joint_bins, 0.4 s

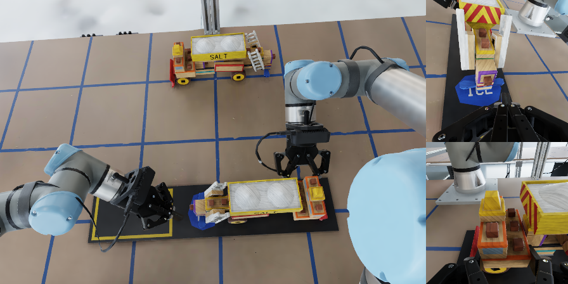R joints 92 -58 94 -69 -89 181, 368 -227 79, -85 0 -53, 0 100 0, 65. L joints -82 -95 -135 -73 49 116, 304 103 78, -32 -71 -63, -95 21 25, 0. Camera 197 -27 807, 40 4 -92, -3 -100 -6

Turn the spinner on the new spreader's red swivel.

128 128 128 128 128 128 70 129 130 130 124 129 129 1
